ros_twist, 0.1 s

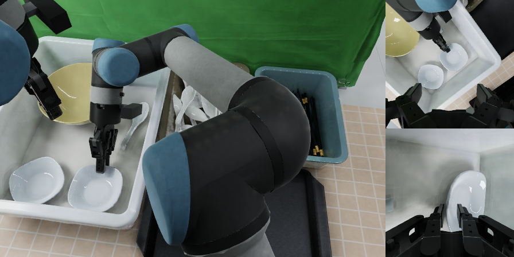R 384 281 41, -69 1 -72, -72 2 69, 21. L 334 303 351, 0 -2 -100, -64 -77 1, 85. Camera 4 -2 792, 57 8 -82, 14 -99 0

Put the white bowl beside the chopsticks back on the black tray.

right_twist: {linear: {x: 0.026, y: 0.025, z: 0.083}, angular: {x: 0.01, y: -0.02, z: -0.25}}
right_gripper: {position: 0.021}
left_twist: {linear: {x: 0.000, y: 0.000, z: 0.000}, angular: {x: 0.00, y: 0.00, z: 0.00}}
left_gripper: {position: 0.085}
